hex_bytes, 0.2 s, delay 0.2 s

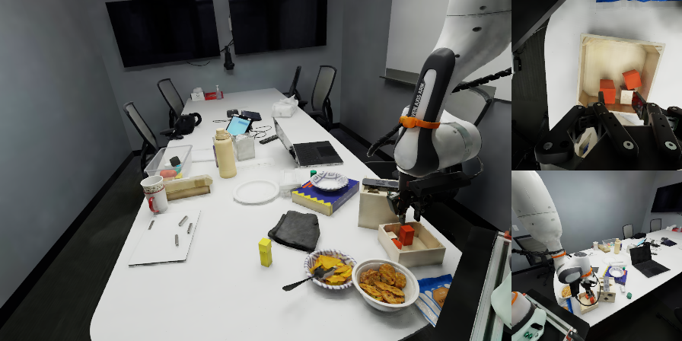R 404 520 664, 5 100 -1, -99 5 -13, 44. Camera 630, -4 43 90, 99 10 0

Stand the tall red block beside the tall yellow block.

7FA8098177DF8047ED7EF
